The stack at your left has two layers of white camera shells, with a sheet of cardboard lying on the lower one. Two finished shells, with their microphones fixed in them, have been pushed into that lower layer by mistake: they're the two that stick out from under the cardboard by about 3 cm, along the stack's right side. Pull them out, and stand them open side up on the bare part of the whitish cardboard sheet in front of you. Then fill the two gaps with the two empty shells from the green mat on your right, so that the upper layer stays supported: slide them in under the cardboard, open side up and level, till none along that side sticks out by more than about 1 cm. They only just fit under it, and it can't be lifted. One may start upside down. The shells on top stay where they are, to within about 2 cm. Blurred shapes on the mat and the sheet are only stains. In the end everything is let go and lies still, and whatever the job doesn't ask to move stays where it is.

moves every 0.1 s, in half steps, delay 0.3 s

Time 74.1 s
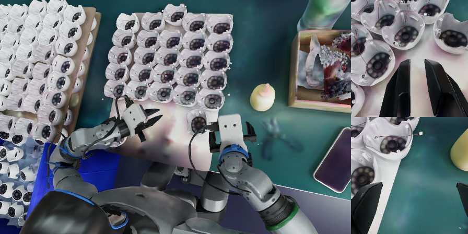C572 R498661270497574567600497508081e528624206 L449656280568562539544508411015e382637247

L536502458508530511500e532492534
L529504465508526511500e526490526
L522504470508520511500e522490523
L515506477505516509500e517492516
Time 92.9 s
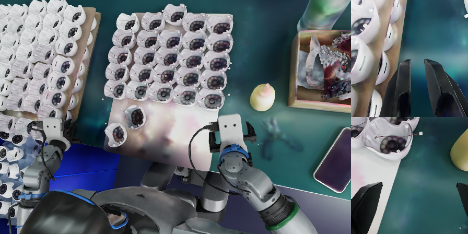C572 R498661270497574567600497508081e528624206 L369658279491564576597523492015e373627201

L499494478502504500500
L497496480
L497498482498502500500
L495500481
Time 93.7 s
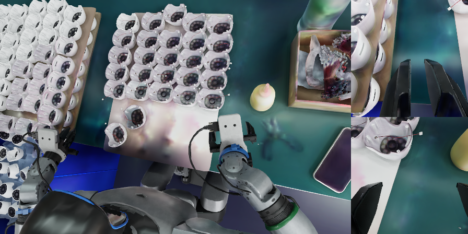C572 R498661270497574567600497508081e528624206 L370655271501562578597518485015e377624192

L494504489
L493504491
L495504491
L495504491
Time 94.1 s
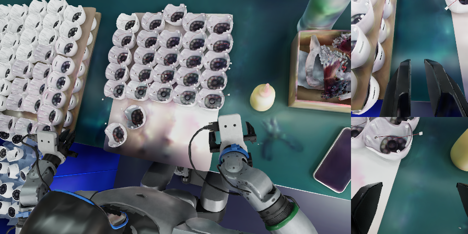C572 R498661270497574567600497508081e528624206 L370655270502561579597518484015e378624191

L495504493
L495502495
L497502496
hold
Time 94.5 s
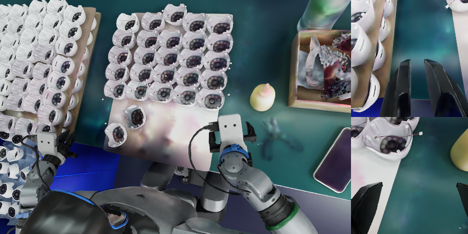C572 R498661270497574567600497508081e528624206 L370655270501562579597518484015e378623190

hold
hold
hold
hold
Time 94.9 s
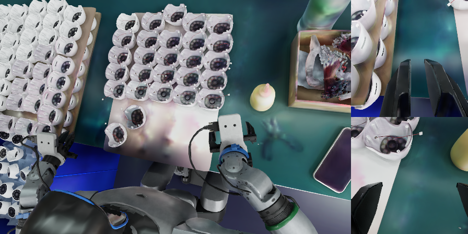C572 R498661270497574567600497508081e528624206 L369655269500562578597519485015e379623190

hold
hold
hold
hold
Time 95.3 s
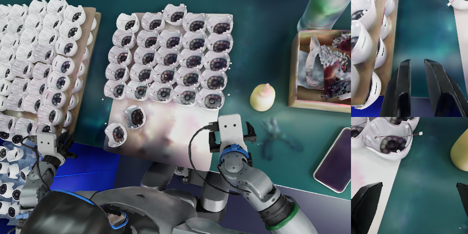C572 R498661270497574567600497508081e528624206 L369655269500562578597519485015e379623190

hold
hold
hold
hold
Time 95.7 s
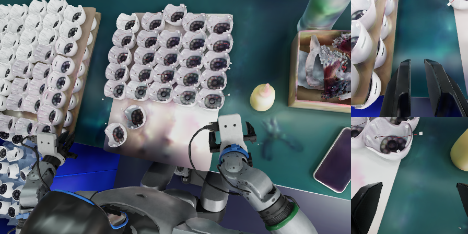C572 R498661270497574567600497508081e528624206 L369655269500562578597519485015e379623190

done
